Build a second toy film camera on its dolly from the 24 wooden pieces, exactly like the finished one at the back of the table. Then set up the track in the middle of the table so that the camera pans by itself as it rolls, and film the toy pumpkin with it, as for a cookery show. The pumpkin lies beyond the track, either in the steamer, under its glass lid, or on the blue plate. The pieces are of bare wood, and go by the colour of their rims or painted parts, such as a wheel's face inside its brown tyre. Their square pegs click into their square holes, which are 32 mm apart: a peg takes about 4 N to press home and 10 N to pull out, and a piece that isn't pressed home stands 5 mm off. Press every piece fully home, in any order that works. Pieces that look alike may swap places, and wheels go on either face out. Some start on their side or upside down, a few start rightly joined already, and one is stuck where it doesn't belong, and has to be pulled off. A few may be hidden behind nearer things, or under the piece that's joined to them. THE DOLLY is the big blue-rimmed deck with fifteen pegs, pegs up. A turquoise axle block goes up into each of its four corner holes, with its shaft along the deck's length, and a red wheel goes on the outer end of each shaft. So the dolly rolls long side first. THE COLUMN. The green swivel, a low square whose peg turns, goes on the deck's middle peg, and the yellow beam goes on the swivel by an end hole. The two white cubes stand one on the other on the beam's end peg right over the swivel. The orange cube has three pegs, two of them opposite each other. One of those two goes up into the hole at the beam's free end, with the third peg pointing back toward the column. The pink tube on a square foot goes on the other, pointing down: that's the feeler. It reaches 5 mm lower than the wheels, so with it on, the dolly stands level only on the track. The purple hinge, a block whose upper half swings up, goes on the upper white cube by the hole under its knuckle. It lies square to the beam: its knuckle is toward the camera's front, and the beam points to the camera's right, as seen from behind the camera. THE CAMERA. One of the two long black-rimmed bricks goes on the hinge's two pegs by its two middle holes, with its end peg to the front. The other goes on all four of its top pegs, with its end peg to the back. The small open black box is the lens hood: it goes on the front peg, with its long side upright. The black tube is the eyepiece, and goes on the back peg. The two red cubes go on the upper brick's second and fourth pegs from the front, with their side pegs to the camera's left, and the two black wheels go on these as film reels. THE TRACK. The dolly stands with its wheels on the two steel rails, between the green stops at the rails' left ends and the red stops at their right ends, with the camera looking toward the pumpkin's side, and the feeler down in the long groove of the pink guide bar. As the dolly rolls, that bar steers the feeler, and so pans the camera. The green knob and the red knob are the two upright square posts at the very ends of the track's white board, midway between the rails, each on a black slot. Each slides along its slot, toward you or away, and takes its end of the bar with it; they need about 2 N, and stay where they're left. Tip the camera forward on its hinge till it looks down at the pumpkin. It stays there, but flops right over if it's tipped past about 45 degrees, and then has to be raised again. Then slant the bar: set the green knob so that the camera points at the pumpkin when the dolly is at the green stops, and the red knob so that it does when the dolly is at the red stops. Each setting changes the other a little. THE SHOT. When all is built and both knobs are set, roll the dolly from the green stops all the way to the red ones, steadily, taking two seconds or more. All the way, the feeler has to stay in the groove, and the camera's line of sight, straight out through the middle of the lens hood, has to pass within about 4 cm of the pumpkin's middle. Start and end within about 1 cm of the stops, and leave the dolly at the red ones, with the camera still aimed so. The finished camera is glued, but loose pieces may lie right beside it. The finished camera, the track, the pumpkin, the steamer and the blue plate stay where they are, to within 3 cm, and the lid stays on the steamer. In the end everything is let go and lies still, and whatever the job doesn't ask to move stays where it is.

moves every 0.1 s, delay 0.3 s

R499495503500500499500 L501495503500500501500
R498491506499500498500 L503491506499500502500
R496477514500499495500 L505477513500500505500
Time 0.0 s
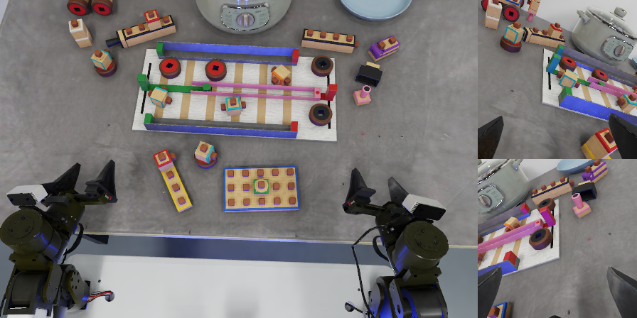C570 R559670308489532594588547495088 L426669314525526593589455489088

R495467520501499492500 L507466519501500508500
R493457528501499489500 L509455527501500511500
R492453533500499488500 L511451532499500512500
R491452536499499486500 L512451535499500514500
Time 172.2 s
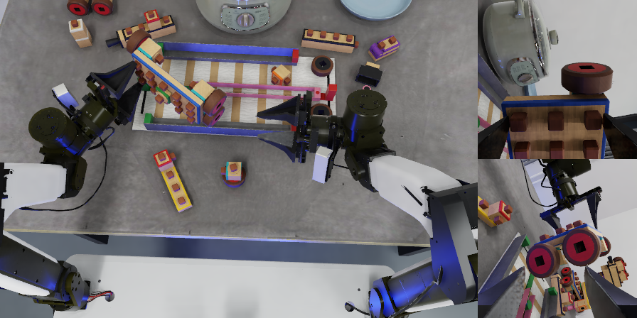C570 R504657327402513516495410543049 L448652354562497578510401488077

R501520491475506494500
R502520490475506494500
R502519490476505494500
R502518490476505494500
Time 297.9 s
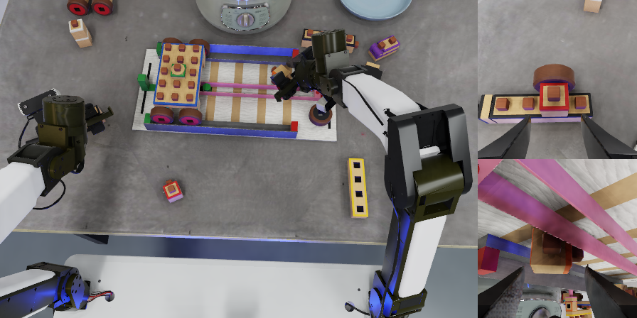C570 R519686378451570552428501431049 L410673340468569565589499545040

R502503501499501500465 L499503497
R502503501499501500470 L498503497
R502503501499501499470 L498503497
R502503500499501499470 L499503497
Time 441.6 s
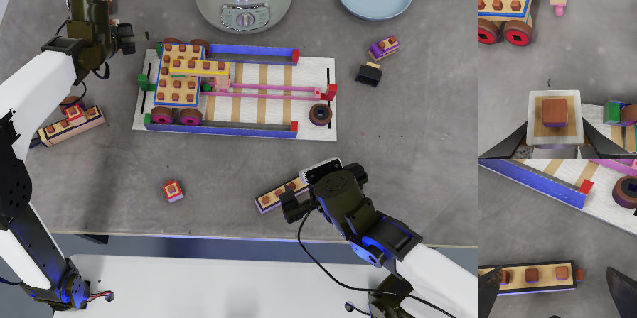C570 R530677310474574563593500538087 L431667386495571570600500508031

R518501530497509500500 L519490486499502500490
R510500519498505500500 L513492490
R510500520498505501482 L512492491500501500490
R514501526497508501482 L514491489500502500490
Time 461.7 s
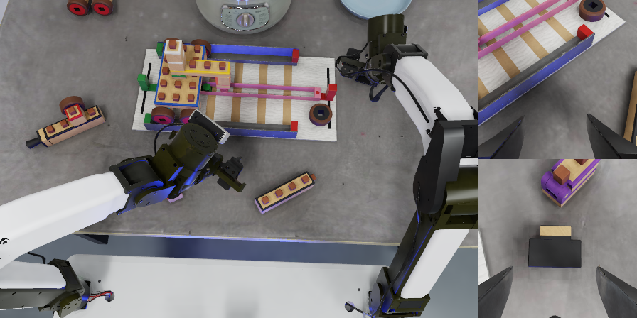C570 R572684372517587546594500465069 L492670318547573550574500432050

L521513473500514499500
L520513477500512499500
L517511482501510499500
L514509485501508499500
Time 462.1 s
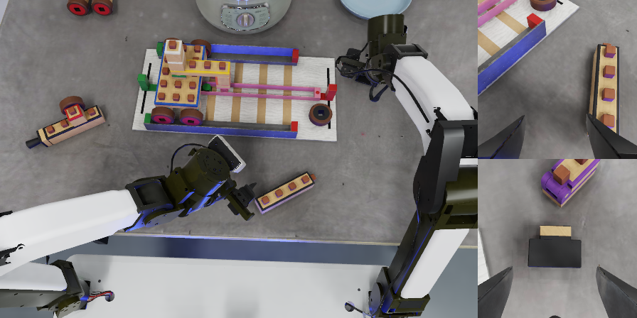C570 R572684372517587546594500465069 L500676308556572542560499420050

L511507488500506499500
L506505493500503500500
L505505495500503500500
L505505496
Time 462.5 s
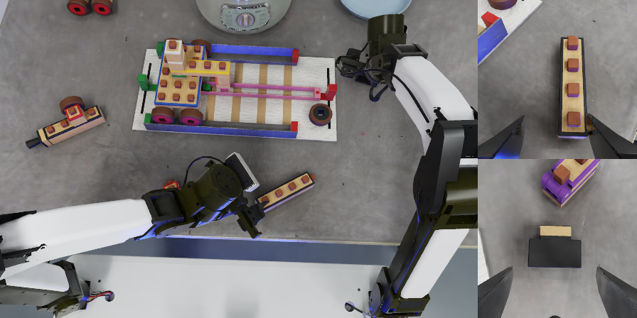C570 R572684372517587546594500465069 L507680301561571535550499413050

L506505495500503500500
L506504495
L506504496500502499500
L506503498
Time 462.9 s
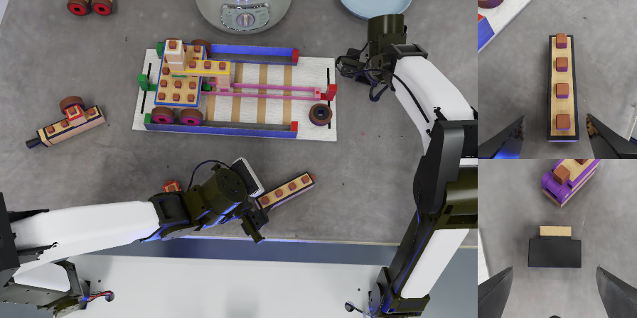C570 R572684372517587546594500465069 L508682300562571533548499412050

L506503500
L504501500
L502498499
L501498499
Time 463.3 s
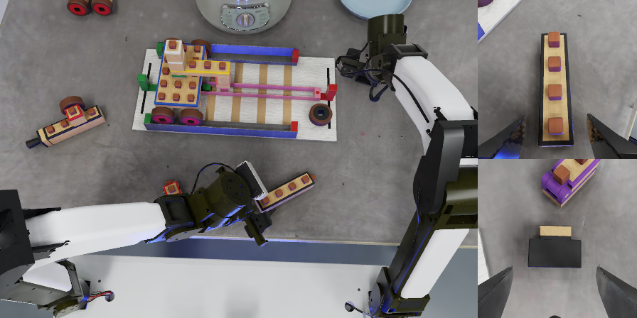C570 R572684372517587546594500465069 L510685299562571532546499411050

L501498499
L501498499
L501498499
L501498499
L501498498
L500499498
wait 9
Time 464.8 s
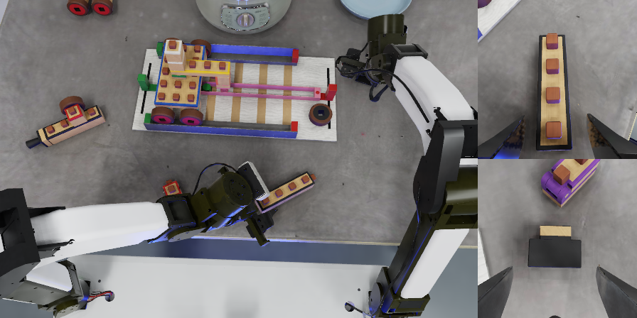C570 R572684372517587546594500465069 L511685299563571531546499411050

R501502502 L502502501
R501505503 L505504503
R502510506501501500500 L509508506
R503513510 L513510508500500499500
R504515511 L514511509
R504515511 L514511509
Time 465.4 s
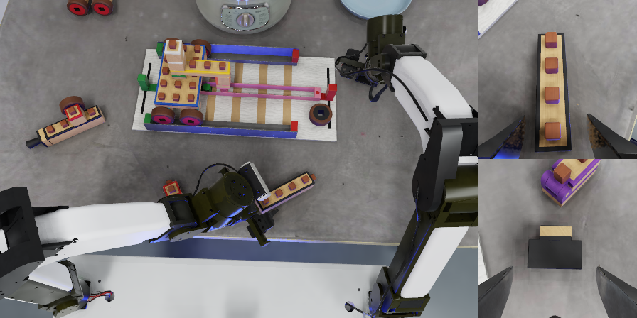C570 R572686373517587545594500465069 L512686299563571531545499411050

R502511509 L512508508
R502508508 L510507507
R501503505 L506504505
R500501503 L503502504
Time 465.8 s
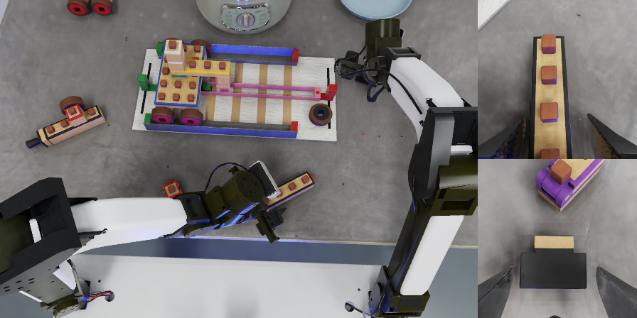C570 R574692376518587545593500464069 L517691301563571531545498411050

R500500502 L502500503
L502500502
R500500501501500500460 L501501502501499500460
R500500501501500500460 L501501502501499500460
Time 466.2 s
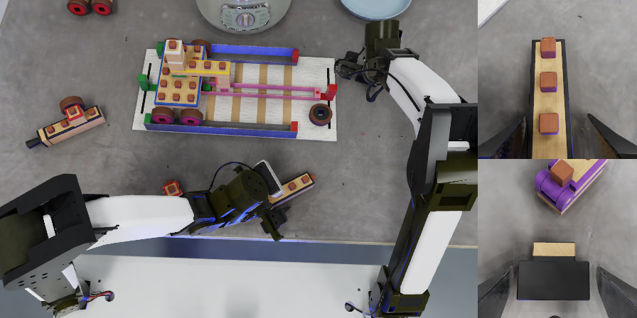C570 R574694377518587546593500464069 L519692302563571531545498411050

R500500501500500500460 L501501502501499500465
R500500501500500500460 L500502501500500500470
R500500500500500500460 L500502501500500500470
R500500500500500500460 L500502501500500500470
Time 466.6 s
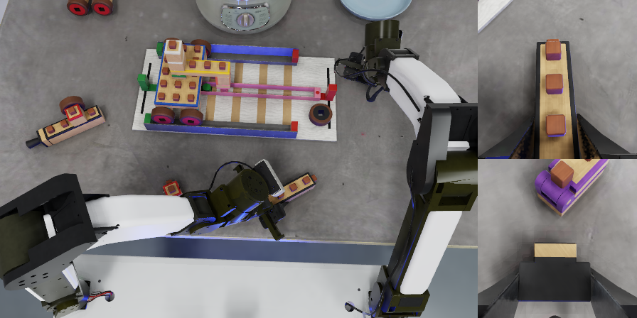C570 R574694378518587546593500464051 L519692302564570532545499411031

R500497499 L500499501
R500494499 L500496501
R500487498 L499488501
R500479497 L499481501
R500474497 L501476502
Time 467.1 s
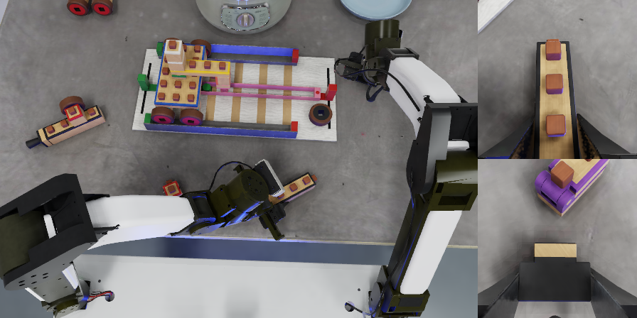C570 R574694378518587546593500464051 L519692302564570532545499411031

R500474496 L500476502
R500484497 L499485501
R500493498 L500493501
R499498499
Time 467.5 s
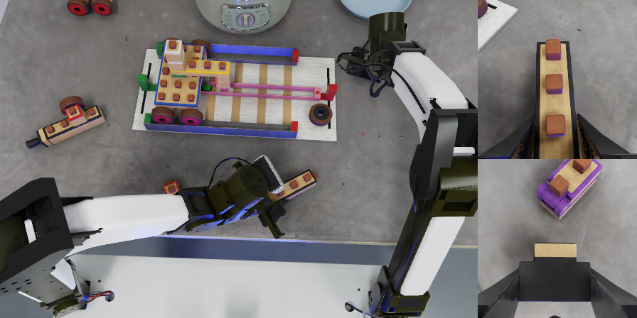C570 R574687377518587546593500464051 L518685302564570531545499411031

R499498499 L501498502
R500498500 L502497502
R499498500 L502497502
R500498500 L502497502
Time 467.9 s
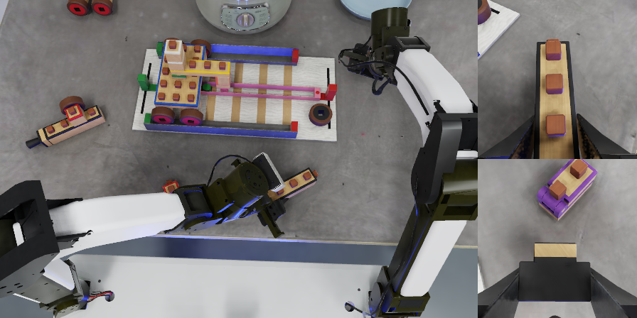C570 R574684376518587546593500464051 L518683302563571531545499411031

R500498500 L502497502
R499498500 L502497502
R499498500 L502497502
R500498500 L501498502
R500498500
R500498500
R500498500
R500498500
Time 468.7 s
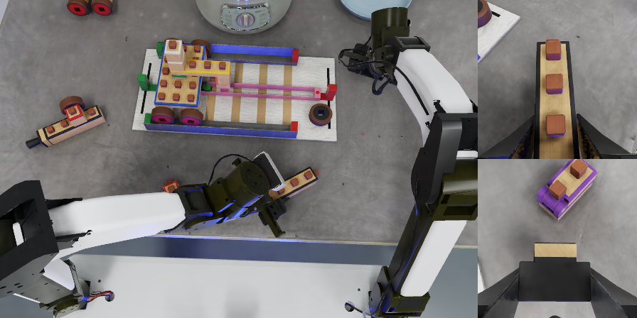C570 R574684376518587546593500464051 L518682302564571531545499411031

R499498500
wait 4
L499498500501501501490
L498497500502503502490
L495493501505506504490
L492489502508508505490
R500499499 L490487504511510507490
R499499499501499501490 L488487505513512509490
R494496495502496502490 L486487505514513511490
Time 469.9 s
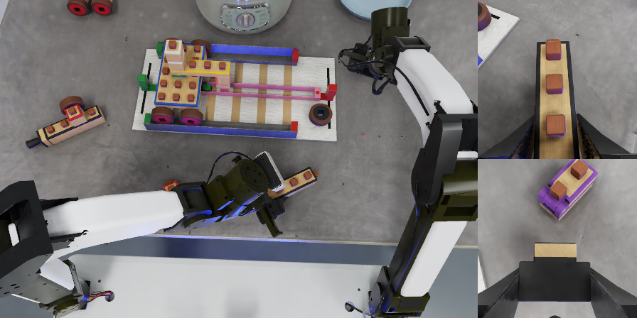C570 R574684376518587546593500464051 L518681302563571531542502409032

R490494492504493503490 L485487505515513511490
R482490487507489504490 L485487506515513511490
R476487484509485505490 L486487506514513511490
R472486482510482506490 L486487506514513511490
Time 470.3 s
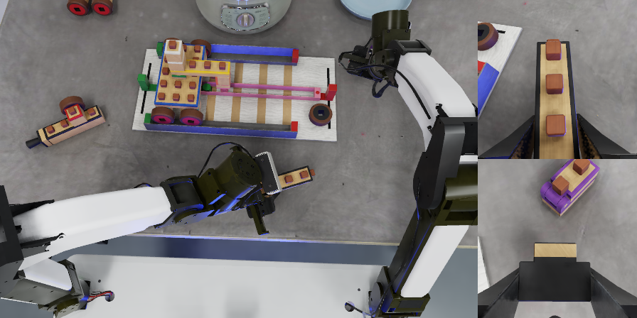C570 R573683374515587547594502467051 L513676304561572533525522406032

R471487482511481507490 L486487505514513511490
R470490481511481507490 L486487505514513511490
R470491481511481507490 L486487506514513510490
R470491480512481507490 L486487506514513510490
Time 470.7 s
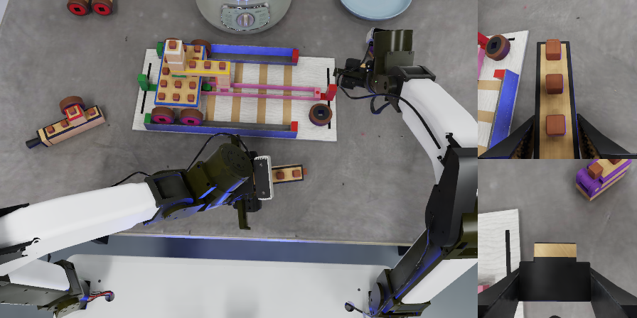C570 R564679366500582557598511485051 L508671307557574537505541409032

R470491480512481507490 L486487505514513511490
R469490480512481507490 L486486505514513511490
R469490480512480507490 L486486506514513511490
R469491479512480507490 L486486505514513510490
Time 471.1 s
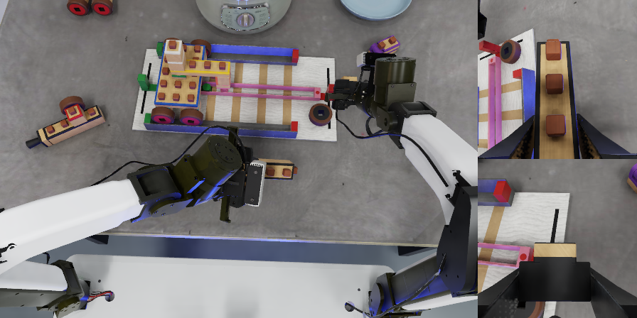C570 R553677357479573565598520509051 L503666310555573540484556419032

R469491478512481507490 L486487505514514510490
R469491477512481507490 L486487505514514511490
R469490478512480507490 L486488504514513511490
R469490477512480507490 L486488504514513511490
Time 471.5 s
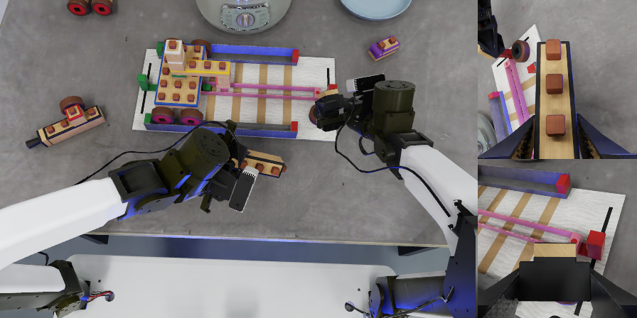C570 R541675349457561566590525535051 L498660312553572545464567435032

R470490476512481508490 L487487505514513511490
R470491476512481508490 L486488505514513511490
R470490476513480508490 L486487504514513511490
R470491475513480507490 L486486505514513511490
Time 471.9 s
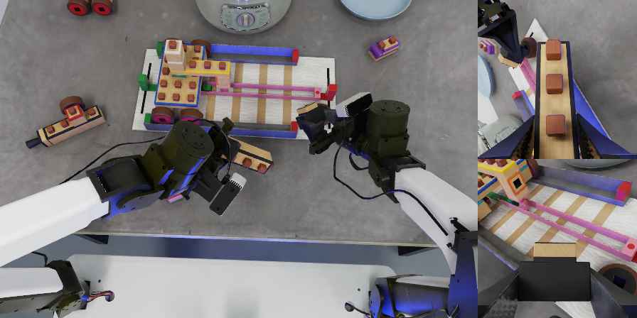C570 R530673340437548561577527558051 L494655314552570549446571455032

R470492474512481507490 L486488504513513511490
R471494474512481507490 L487487504513514511490
R471495474512481508490 L488486503513514510490
R472496474512481508490 L490488503512513509490
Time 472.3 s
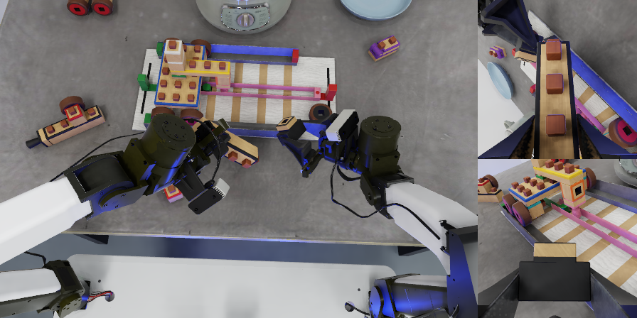C570 R519671330420534550559523578051 L488650317552567553432570478031

R474497476511483507490 L492491502510510508490
R483497483508488505490 L495495500506507505490
R486496487507490504490 L496497499503505503490
R486496488506491504490 L497498499502503502490
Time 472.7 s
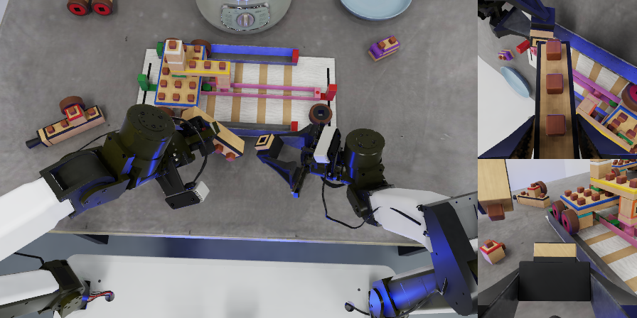C570 R507671321408521533537517591051 L484645319553564556422563501031

R486497488505492503490 L498498499502503502490
R490497492504495502490 L499498499
R492496495502496502490 L499499498
R493496497501497501490 L500499498
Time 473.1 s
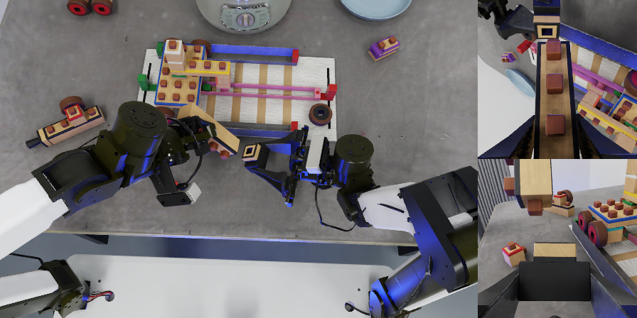C570 R502671317404515524526511596051 L483644320553564556420560508031

R493496497501497501490
R494497497500497501490
R496498498
R497497498
